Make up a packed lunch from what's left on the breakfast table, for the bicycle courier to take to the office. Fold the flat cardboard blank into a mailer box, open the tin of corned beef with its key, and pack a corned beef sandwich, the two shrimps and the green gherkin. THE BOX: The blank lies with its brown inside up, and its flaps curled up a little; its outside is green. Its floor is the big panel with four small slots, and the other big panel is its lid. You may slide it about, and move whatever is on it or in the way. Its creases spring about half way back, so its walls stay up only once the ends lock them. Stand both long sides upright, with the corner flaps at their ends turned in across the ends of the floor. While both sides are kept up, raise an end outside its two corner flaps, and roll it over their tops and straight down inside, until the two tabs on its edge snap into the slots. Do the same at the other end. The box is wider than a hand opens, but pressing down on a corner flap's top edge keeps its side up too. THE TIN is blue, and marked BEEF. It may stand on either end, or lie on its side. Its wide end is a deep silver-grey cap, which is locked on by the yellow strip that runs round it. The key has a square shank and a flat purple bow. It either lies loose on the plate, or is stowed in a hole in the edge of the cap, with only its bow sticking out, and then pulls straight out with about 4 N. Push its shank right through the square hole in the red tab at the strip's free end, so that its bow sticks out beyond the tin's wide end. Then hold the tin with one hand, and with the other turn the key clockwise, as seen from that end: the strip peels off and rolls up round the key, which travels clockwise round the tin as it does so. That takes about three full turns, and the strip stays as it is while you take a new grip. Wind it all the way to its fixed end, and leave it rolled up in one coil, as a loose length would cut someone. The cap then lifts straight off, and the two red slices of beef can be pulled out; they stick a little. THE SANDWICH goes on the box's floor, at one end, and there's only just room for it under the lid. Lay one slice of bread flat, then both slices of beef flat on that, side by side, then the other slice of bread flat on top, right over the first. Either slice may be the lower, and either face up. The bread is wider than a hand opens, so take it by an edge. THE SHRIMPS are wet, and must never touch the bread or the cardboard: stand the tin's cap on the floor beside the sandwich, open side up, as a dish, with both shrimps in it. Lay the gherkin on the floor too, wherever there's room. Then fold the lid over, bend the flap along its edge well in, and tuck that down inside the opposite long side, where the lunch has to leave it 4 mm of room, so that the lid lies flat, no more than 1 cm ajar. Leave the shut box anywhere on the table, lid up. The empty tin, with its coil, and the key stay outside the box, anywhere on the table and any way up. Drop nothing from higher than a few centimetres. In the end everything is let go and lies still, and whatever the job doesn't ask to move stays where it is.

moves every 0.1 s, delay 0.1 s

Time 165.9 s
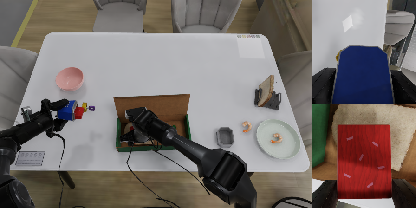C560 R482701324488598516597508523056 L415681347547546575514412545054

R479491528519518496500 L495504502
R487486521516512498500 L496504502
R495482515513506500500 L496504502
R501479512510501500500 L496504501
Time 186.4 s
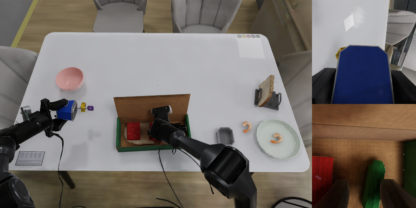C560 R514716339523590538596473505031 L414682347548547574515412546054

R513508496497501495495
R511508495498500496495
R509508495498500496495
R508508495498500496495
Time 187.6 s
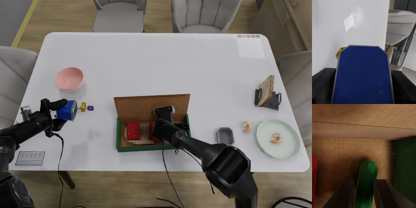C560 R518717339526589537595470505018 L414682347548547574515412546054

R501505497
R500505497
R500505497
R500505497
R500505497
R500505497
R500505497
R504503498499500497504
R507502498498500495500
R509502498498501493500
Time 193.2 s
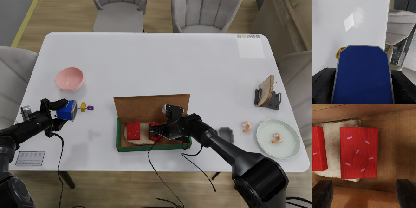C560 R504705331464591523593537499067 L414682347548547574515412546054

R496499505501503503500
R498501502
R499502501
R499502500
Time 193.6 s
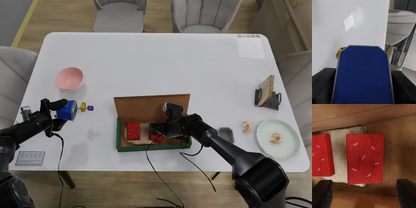C560 R503704332462589525592540497067 L414682347548547574515412546054

hold
hold
hold
hold
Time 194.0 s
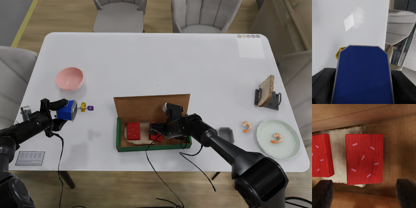C560 R503705332462589525592540496067 L414682347548547574515412546054

hold
R496508502
R494515505
R494514504
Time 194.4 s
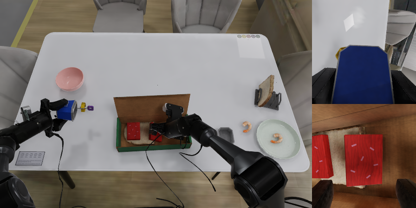C560 R503706333462589525592540495067 L414682347548547574515412546054

R493513504500498500500
R493511503
R493508503
R493506503
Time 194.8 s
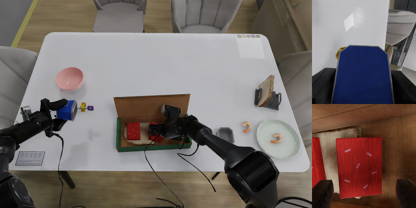C560 R502712334463590524592539494067 L414682347548547574515412546054

R493504504
R494503504
R494503503
R493503503
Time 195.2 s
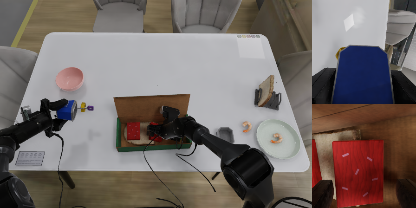C560 R501715335463590524592539495067 L414682347548547574515412546054

R493503503
R494501502
R496500501
R497500500
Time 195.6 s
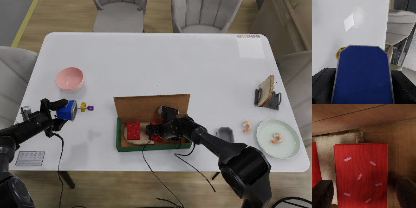C560 R499716336462589524591540495067 L414682347548547574515412546054

R498500500
R498500500
R498500500
hold
hold
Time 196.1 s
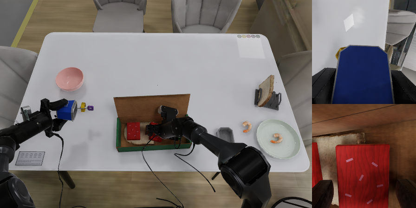C560 R499716336462589525591540496067 L414682347548547574515412546054

hold
hold
R499502500
R498505500
R498504500
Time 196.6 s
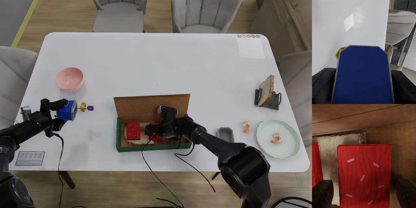C560 R499716336462589525592540497067 L414682347548547574515412546054

R499504500
R500504499500500500494
R500504499500500500494
R501504498499500500488
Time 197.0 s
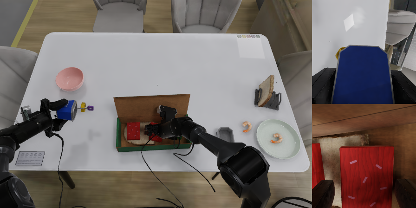C560 R498716336461589525591541497063 L414682347548547574515412546054

R501504498499500500488
R501503498499500500488
R502503498499501500494
R502503498499501499494
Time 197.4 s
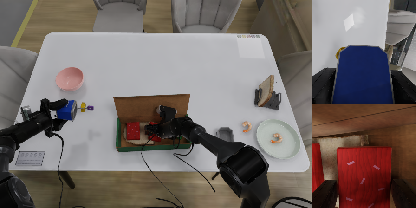C560 R498716336461588525591541498057 L414682347548547574515412546054

R502503498499501499494
R502502498499501499504
R502502498
R502502498
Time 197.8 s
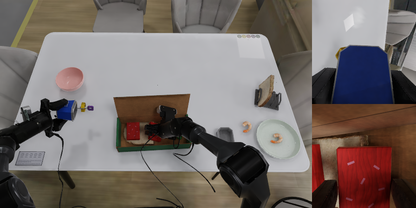C560 R498716337461588525591541497057 L414682347548547574515412546054

R502502498
R501502498
R501502498
R501502498
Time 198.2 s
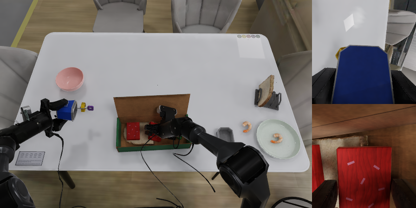C560 R498716337461588526591541496057 L414682347548547574515412546054

R501502498
R501502498
R501502498
R501502498
R501502498
R501501498
R501501498
R502494498
R503486498
R499482499499498496500
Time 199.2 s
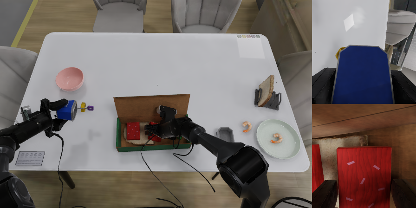C560 R498716336462589525591540496057 L414682347548547574515412546054

R493478502501498493500
R486479506502497490500
R482480511504497489500
R482481512505497491500
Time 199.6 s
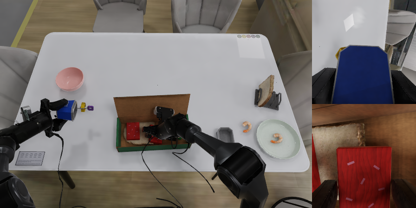C560 R498716334473594519596528498057 L414682347548547574515412546054

R486482511505498495500
R486482511505498496500
R486482511505498496500
R484482511506497495500
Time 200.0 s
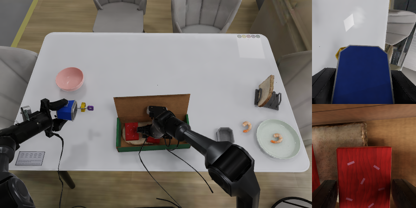C560 R495716334483597519599517501057 L414682347548547574515412546054

R484482511506497495500
R486482511505498496500
R489481510505499499500
R491481509505499501500
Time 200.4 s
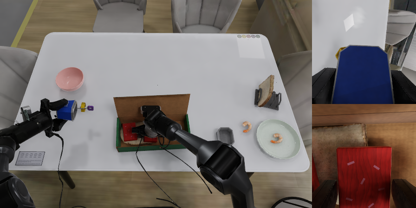C560 R492716335491598519600508503057 L414682347548547574515412546054

R492481509505499502500
R493481509505499503500
R493481509505499503500
R493481509505499504500
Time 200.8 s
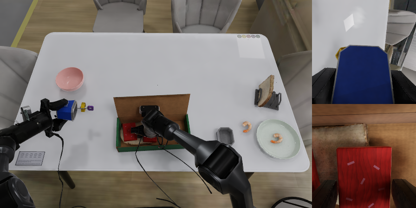C560 R492716335493598519600507504057 L414682347548547574515412546054

R495483508504499503500
R497486506504500502500
R498489505503500502500
R499494503
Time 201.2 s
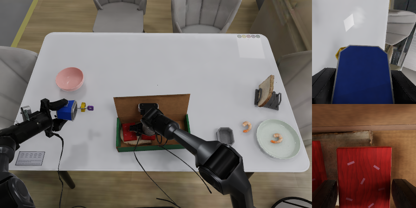C560 R490713336491597522600509504057 L414682347548547574515412546054

R499497501
hold
hold
hold
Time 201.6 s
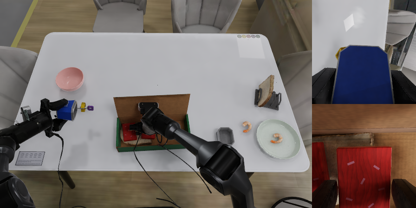C560 R490711337490597523599509505057 L414682347548547574515412546054

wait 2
R496500501501498501500
R492500502502495502500
R489500502502493502500
R487501502502493503500
R489501501502494502500
R491503500501496502500
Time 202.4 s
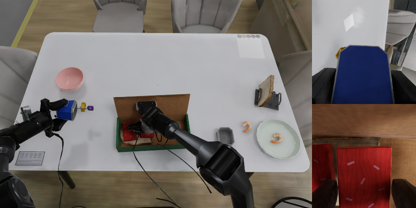C560 R488711338487596525599511510057 L414682347548547574515412546054

R494504499
R496507499
R496510499
R496513498
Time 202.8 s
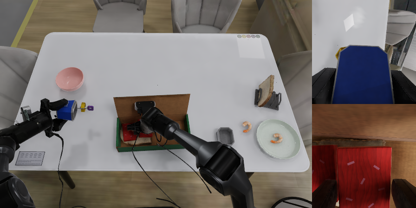C560 R487710338485595526599512512057 L414682347548547574515412546054

R497515497
R498514497
R498510497
R498508497498500500514
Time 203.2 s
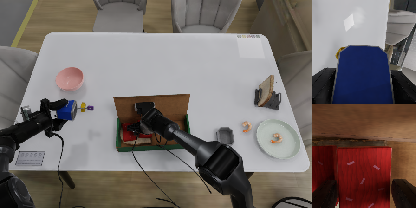C560 R487712338485595526598512513057 L414682347548547574515412546054

R498507498498500500511
R498507497498500500505
R498507497
R498506498
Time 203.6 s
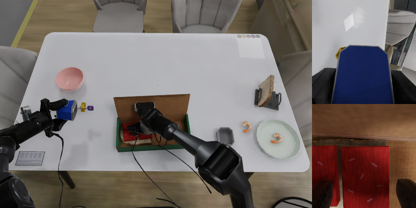C560 R487713338485596525598512512068 L414682347548547574515412546054

R499504499
R499502499
hold
hold
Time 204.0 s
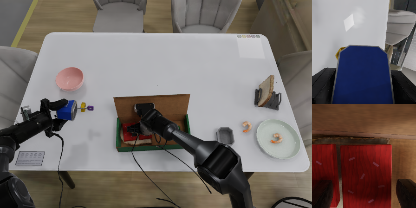C560 R486714338485596524598512512068 L414682347548547574515412546054

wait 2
R502482493504500500500 L490510496500505520500
R504465486508500500500 L479519491500509541500
R515451486513499504500 L465522488500513558500
R526445491516499507500 L456518489501516565500
R549455503521498510494 L450510493501518567500
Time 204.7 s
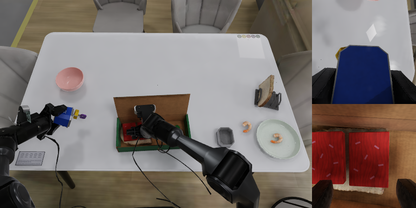C560 R488704332482593531598514515068 L408688344534564569551426544054

R567466514525498512494 L444504497502519568500
R579480527528500511493 L442495502503521568500
R580487534530502509495 L440488506503522569500
R578492539529505505494 L445482511504525570500
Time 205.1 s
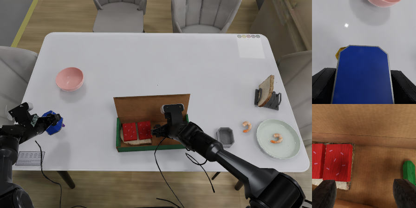C560 R511694335471580553596522520060 L395692340504578563594475524054

R576494542528507502500 L449476516504527570500
R576495543526510500495 L460472523505531569500
R576496543524511499500 L469467529506534568500
R577497541522513497500 L485468536507539566500
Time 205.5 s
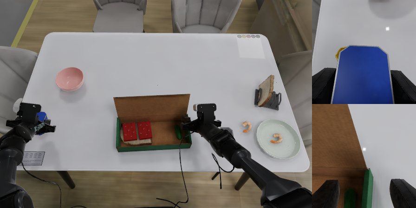C560 R538694346476562575597519515053 L384692341478575563593536491054

R578501539520514496500 L498471541507544564500
R581504534517514495495 L518480543508549560500
R584505531516516495495 L533486544508553556500
R585506526515516495500 L554496539509558550500
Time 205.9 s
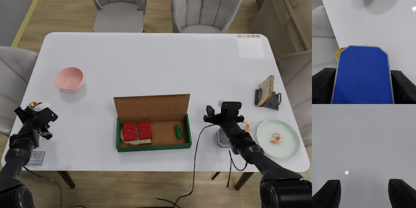C560 R564696357492548587599512502049 L383693347470564571547574453053

R585507521514516494500 L571503535510562545500
R587506516514516494500 L583511523511563535500
R588505512514516493500 L590516513510563527500
R588505507513516492495 L569503511511546515500
